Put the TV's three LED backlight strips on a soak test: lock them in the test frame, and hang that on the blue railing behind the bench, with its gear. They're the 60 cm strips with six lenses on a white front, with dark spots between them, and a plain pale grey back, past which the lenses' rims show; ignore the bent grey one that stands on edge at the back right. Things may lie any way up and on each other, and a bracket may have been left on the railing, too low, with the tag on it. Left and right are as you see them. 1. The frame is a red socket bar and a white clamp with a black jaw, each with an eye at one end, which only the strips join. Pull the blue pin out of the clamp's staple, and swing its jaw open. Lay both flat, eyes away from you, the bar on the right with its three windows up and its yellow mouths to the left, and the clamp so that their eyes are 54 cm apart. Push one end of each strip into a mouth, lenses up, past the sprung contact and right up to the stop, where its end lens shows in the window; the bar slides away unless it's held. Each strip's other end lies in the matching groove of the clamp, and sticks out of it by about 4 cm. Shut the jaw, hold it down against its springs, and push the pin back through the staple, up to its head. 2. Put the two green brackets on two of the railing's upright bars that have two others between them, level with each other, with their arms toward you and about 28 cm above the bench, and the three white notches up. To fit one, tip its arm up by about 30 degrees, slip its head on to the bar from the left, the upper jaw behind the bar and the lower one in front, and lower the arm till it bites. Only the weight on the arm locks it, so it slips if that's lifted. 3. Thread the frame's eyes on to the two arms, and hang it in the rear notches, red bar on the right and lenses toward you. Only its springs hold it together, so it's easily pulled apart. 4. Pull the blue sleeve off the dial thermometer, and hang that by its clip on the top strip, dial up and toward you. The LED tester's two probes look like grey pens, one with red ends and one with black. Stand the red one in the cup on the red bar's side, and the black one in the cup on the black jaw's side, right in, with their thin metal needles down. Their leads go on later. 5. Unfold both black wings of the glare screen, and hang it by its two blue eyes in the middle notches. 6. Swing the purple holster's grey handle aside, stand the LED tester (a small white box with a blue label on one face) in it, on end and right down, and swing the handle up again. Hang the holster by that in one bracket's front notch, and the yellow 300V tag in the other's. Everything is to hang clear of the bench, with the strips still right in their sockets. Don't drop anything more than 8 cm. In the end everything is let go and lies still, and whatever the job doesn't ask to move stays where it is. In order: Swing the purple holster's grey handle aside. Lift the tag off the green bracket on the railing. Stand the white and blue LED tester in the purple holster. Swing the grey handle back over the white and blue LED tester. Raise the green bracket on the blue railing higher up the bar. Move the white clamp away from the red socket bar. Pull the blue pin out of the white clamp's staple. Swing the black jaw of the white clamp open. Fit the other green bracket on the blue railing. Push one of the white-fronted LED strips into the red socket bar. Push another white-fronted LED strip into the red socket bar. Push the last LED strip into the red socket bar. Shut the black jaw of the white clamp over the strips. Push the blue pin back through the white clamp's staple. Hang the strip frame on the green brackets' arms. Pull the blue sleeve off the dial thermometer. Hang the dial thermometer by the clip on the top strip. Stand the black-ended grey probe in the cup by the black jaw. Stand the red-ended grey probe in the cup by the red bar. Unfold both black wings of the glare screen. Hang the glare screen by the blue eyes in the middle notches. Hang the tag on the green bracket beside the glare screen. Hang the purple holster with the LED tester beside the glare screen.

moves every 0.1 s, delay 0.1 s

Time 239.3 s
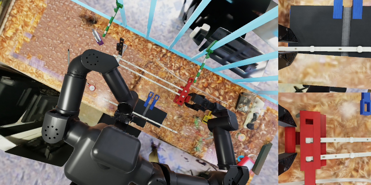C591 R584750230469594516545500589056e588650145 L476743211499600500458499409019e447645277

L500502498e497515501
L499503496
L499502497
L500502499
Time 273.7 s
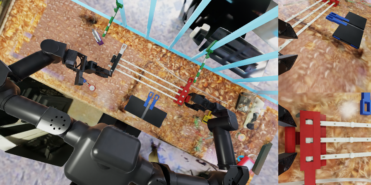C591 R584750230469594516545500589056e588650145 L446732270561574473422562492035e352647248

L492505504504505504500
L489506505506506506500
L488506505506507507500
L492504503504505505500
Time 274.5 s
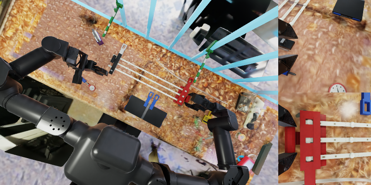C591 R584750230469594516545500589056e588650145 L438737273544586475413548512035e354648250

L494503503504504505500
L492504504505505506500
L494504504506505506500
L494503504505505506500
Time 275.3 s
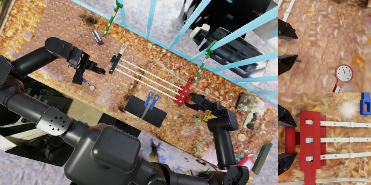C591 R584750230469594516545500589056e588650145 L433740275528594482409533526035e355648252

L497502503504504504500
L497502502503503504500
L497502502503503504500
L498502502504503504500
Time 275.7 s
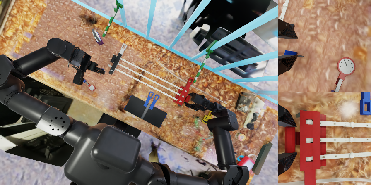C591 R584750230469594516545500589056e588650145 L431741276522597485408525531035e356649253

L498502502504503505500
L498502502504503505500
L500501502504503504500
L499501502503503503500
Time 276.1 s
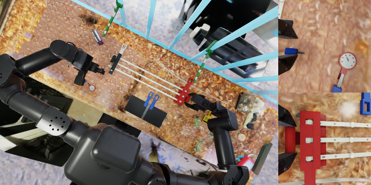C591 R584750230469594516545500589056e588650145 L430742277514598490408517536035e356649254

L499501502503502503500
L499501501503502503500
L500501500502502503500
L499502501503502503500
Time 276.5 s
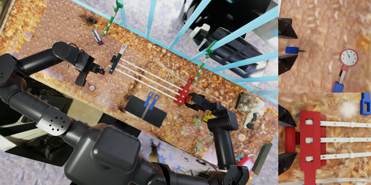C591 R584750230469594516545500589056e588650145 L429743278509599493409511539035e357650255

L499502501503502504500
L498502501503502504500
L499502500502502503500
L498502500502503504500
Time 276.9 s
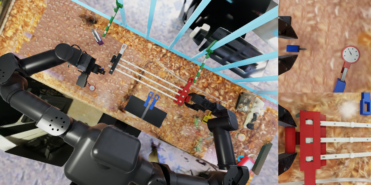C591 R584750230469594516545500589056e588650145 L429743279505600497409505542035e358650256

L498503500503503504500
L499503500503502503500
L499501499
hold
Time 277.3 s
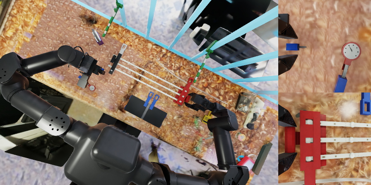C591 R584750230469594516545500589056e588650145 L428744279500600501410500544035e359651257

hold
hold
L499503500
L499505500
L500506499
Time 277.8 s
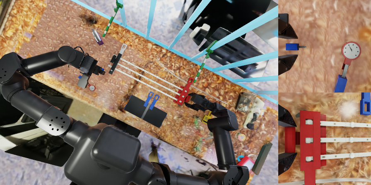C591 R584750230469594516545500589056e588650145 L428744279500600501410500545035e359651257

L500506500
L499506500
L499505500
L499504500
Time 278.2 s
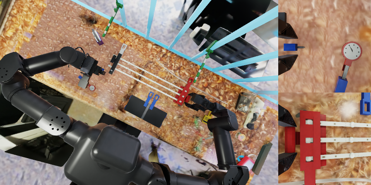C591 R584750230469594516545500589056e588650145 L428746279500600501411500545035e359651257

L499504500
L499504501
L499504500
L500503500
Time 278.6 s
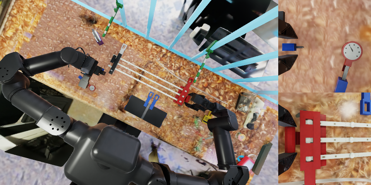C591 R584750230469594516545500589056e588650145 L428748279500600501410500545035e359652257

L499503500
L499503500
L499503500
L500503501
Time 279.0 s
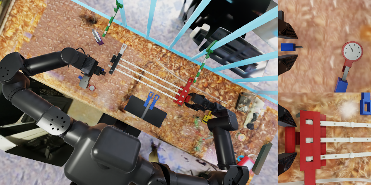C591 R584750230469594516545500589056e588650145 L428749278500600501410500545035e359652258

L500504501
L499504501
L499503500
L499503500
